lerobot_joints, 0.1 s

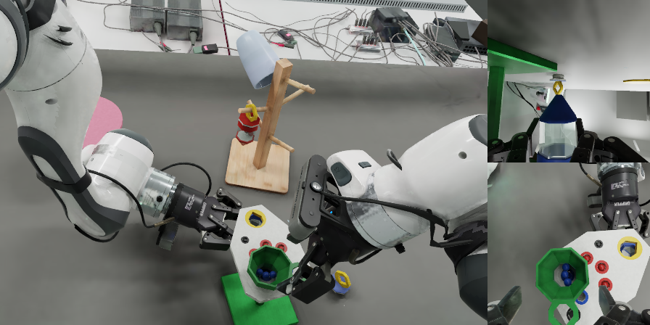R joints 77 -5 -2 -143 1 161 7, 143 13 229, 11 38 -92, 93 -37 -4, 85. L joints -22 33 -13 -132 -99 114 -19, 280 31 93, -32 -92 -24, 95 -32 -7, 40. Camera -116 197 787, 63 -19 -75, -13 -98 14
{"right_j1.pos": 76.8, "right_j2.pos": -4.9, "right_j3.pos": -1.9, "right_j4.pos": -143.5, "right_j5.pos": 1.2, "right_j6.pos": 161.3, "right_j7.pos": 7.1, "right_grip.pos": 99, "left_j1.pos": -22.3, "left_j2.pos": 32.6, "left_j3.pos": -13.1, "left_j4.pos": -131.6, "left_j5.pos": -98.7, "left_j6.pos": 114.1, "left_j7.pos": -18.8, "left_grip.pos": 48}

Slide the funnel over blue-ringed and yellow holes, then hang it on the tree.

{"right_j1.pos": 76.6, "right_j2.pos": -1.8, "right_j3.pos": -1.9, "right_j4.pos": -141.6, "right_j5.pos": -1.9, "right_j6.pos": 163.5, "right_j7.pos": 6.7, "right_grip.pos": 100, "left_j1.pos": -22.1, "left_j2.pos": 28.9, "left_j3.pos": -13.3, "left_j4.pos": -134.9, "left_j5.pos": -99.0, "left_j6.pos": 114.2, "left_j7.pos": -17.7, "left_grip.pos": 1}
